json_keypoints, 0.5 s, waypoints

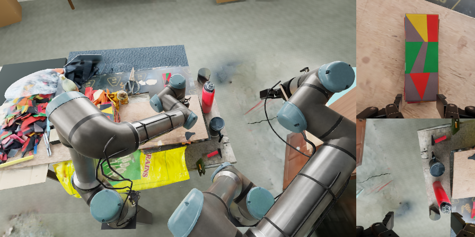R 371 -366 424, 46 0 -89, 1 100 1, 87. L 495 18 79, 0 0 -100, 46 -89 0, 56. Camera -83 24 1046, 50 -1 -86, -2 -100 0
{"right": {"points": [316.1, -366.3, 530.5, 370.5, -419.5, 423.2, 372.1, -312.0, 424.6]}, "left": {"points": [495.1, 17.9, 199.5, 512.7, -15.9, 79.5, 477.7, 52.0, 79.5]}}

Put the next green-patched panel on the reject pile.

{"right": {"points": [316.1, -366.3, 530.5, 370.5, -419.5, 423.2, 372.0, -312.0, 424.6]}, "left": {"points": [501.0, 12.3, 164.7, 525.0, -34.7, 44.2, 474.9, 60.5, 45.1]}}
